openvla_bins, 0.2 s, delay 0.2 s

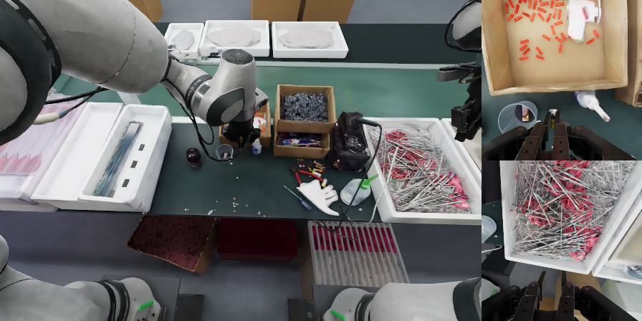R 606 -67 572, 11 83 54, 98 -19 9, 25. L 3 -58 769, 3 48 88, 99 8 -8, 10. Camera 702, -2 -52 -85

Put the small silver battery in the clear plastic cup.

128 128 128 128 128 128 74 121 130 133 128 127 127 1
